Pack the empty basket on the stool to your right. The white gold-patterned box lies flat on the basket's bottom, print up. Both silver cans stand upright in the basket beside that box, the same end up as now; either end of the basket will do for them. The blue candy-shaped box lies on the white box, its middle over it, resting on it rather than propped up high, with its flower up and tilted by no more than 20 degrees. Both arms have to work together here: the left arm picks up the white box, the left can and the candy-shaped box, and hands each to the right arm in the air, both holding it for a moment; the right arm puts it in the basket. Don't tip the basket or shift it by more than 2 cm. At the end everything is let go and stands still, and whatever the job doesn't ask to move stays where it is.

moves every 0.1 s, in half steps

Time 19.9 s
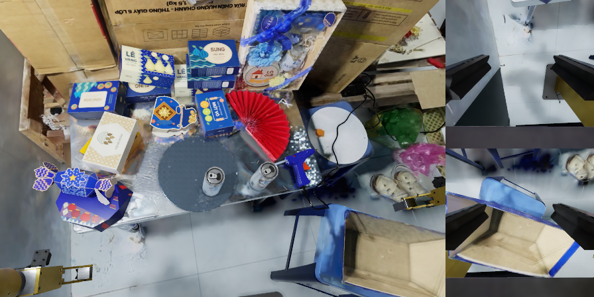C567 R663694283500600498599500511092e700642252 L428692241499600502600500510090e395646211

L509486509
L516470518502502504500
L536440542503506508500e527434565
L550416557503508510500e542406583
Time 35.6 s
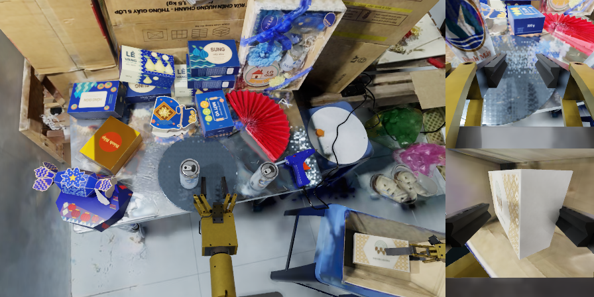C567 R662729250435576499575564484087e720674187 L516700304497550587600499503044e451662220

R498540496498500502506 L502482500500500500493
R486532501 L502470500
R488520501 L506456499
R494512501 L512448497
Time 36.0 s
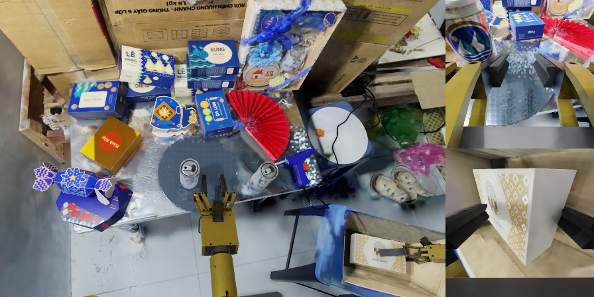C567 R660735249435576498575564484090e719675185 L515694304497550586600500504040e453660222

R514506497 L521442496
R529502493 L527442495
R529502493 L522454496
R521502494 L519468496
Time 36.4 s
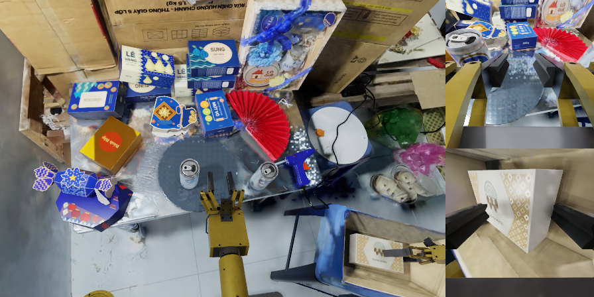C567 R664736249434575499574565484090e720674185 L519684303497550587600500504040e457656224

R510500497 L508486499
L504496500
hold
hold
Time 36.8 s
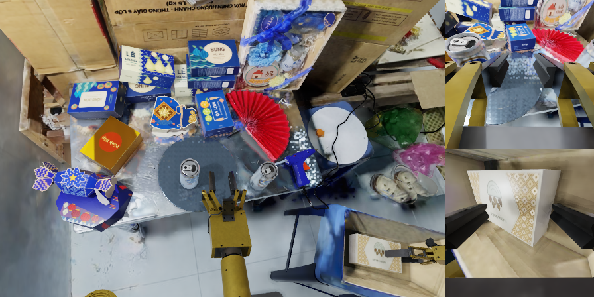C567 R665736248434575499575565483090e720674184 L520683303497550587600500504040e459656224

L493502489500494500510
L486508478500488500510
L477516466500478500531
L465524454500470500526
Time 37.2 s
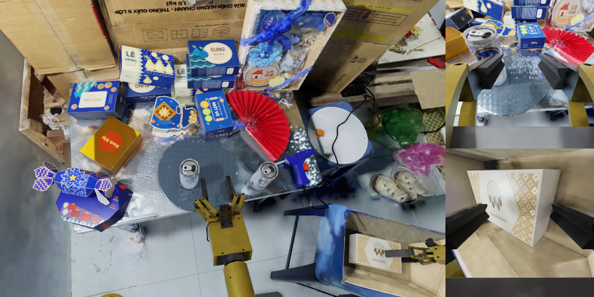C567 R665736248434575499575565483090e720674184 L514685298486549586599499517062e464657222

L458526457500470500531
L451526469498470500518
L462520482498478500515
L475512489500486500508
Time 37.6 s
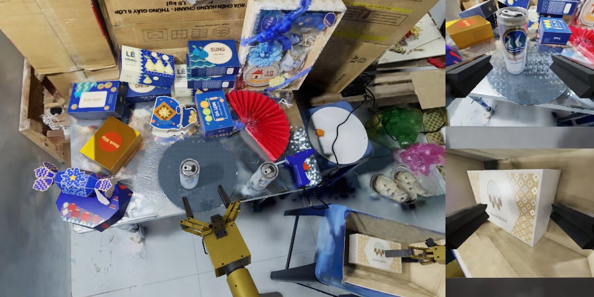C567 R665736248434575499575565483090e720674184 L505689293470550581594500535087e470659218

L486506497500492500505
Le501492506
Le499492508
L500496502
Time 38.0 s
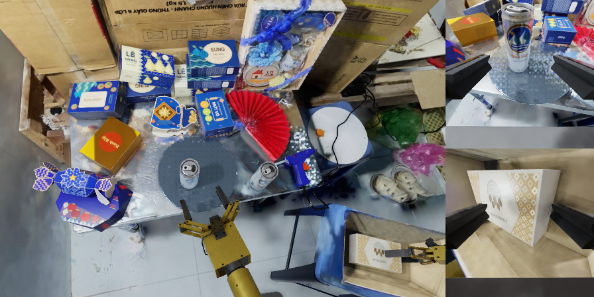C567 R665736248434575499575565483090e720674184 L505690292468550580593499537089e470659218

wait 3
L495504508
L490508517
L483518530500500500496
L476524542
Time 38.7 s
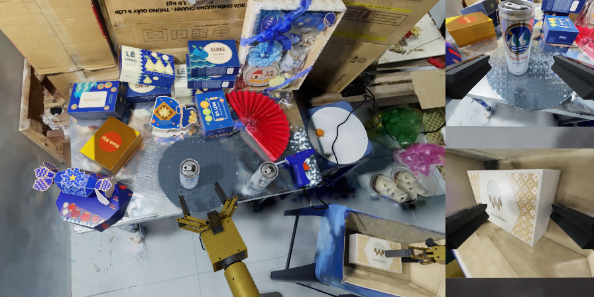C567 R665736248434575499575565483090e720674184 L504692295469550581593499537089e468659219

L473526545500500502494
L473528547500498502493
L475526544500498500488
L478524540500500500489
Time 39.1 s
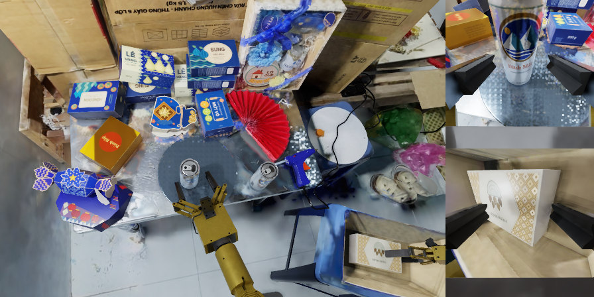C567 R665736248434575499575565483090e720674184 L499698306469550580593499537076e463659220

L485516529500500502488
L488510517502498502488
L495504508502498500488
L498502502500500500488e497494508
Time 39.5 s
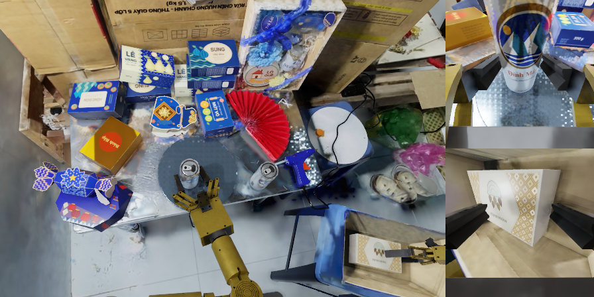C567 R665736248434575499575565483090e720674184 L497700309467550580593500538059e462659221

L500500500500500500488e495492508
L498498502500500500489
L500500502500500500494
L500500502500500500495
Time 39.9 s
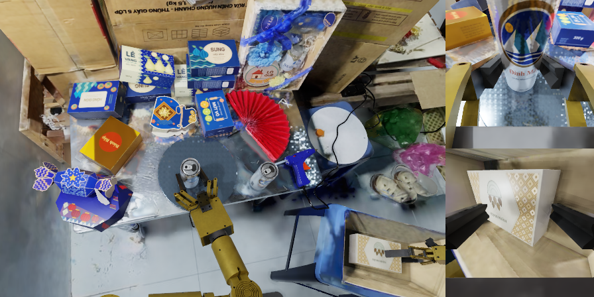C567 R665736248434575499575565483090e720674184 L497700309468550580593499538051e462657222

L500500500500500500495
L500500500500500500505
L500494500
L500488500
L504468498
L506450499
L518438498
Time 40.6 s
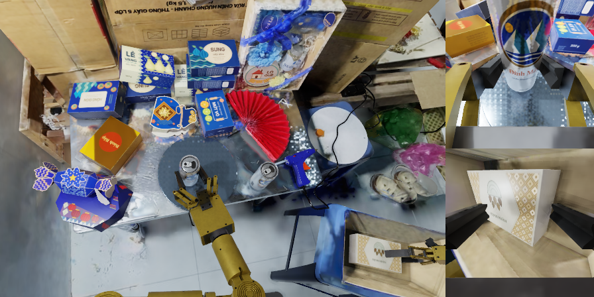C567 R665736248434575499575565483090e720674184 L497693309467550580592500538051e462655224

L525432495
L525444495
L521460496
L510480499
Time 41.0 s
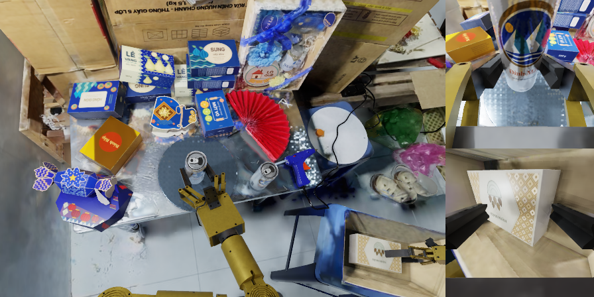C567 R665736248434575499575565483090e720674184 L501683308467550580593500538051e467651226

L506494501
hold
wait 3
R504490498 L511498495498506500500
R510478497 L523494490498512500500
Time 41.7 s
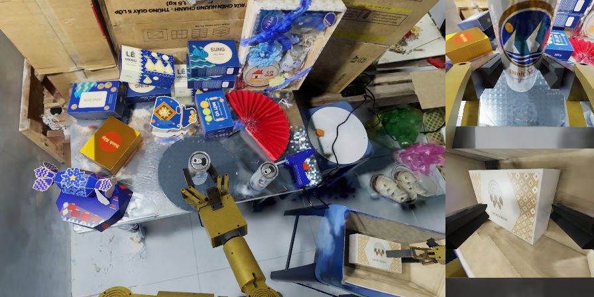C567 R666734248434575499574565484090e721673185 L504682307470550581594500534051e467650226

R521454496502496498500 L546488483498522502500
R524432496504494498500 L565482477498530502500
R520408498508484497500 L573480471496534502500
R512392499512476497500 L576478470496536502500
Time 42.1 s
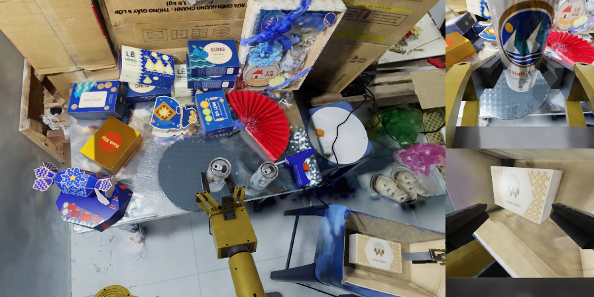C567 R670718247435576496576565492090e726668190 L517678301488552584599502513051e465650227

R497384512519470496495 L578480470496536500500
R484382518521466496495 L578484470496536500500
R466388533521466496495 L576490470496534502500
R453392543523466494500 L578494470496536502500e487484513
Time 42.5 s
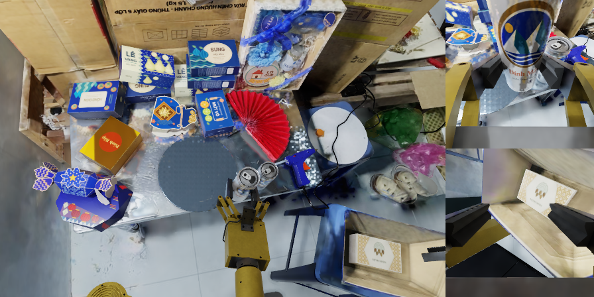C567 R664694250438578491576563519085e731658206 L534676295511555583599503486051e463648228

R445396547525464495500 L578498470496536502500e483484512
R439396550524462496500 L575498472496536502500
R429406543525460495500e514374598 L578498470496536502500
R422414536527460493500e522330579 L578498470496536502500
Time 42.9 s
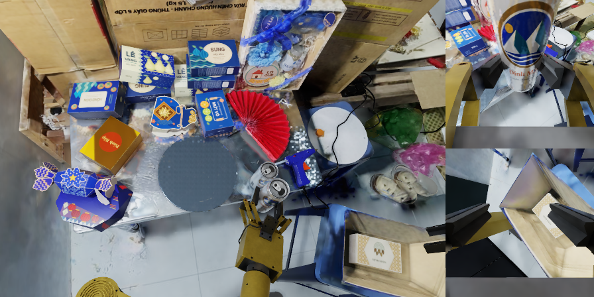C567 R649674259442580488567556549085e734634227 L552676287532559574591503458051e460645231

R411422529531456495500 L578498470496536502500
R410438519529454491500 L575500472496536500500
R416456511528456485500 L575502472496536500500
R409464509528454485500 L573506471496536502500
